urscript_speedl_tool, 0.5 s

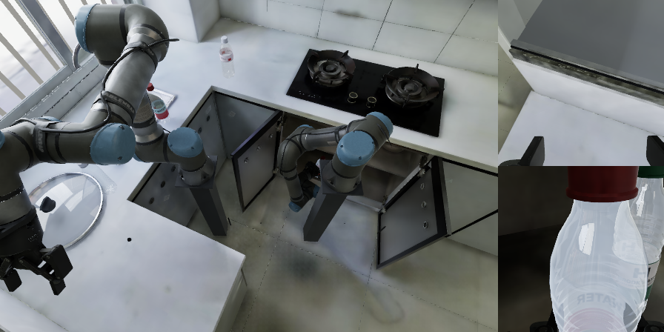R 440 1613 968, 69 39 61, 66 1 -75, 56. L -431 548 64, -4 82 -57, -100 0 7, 87. Camera 1723, -3 85 52, 100 4 0

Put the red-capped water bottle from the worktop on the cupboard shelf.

speedl(in_tool([-0.001, 0.001, 0.000, 0.00, 0.00, 0.00]), a=5) # right
rq_move(210) # right
speedl(in_tool([0.000, 0.000, 0.000, 0.00, 0.00, 0.00]), a=5) # left
rq_move(1) # left
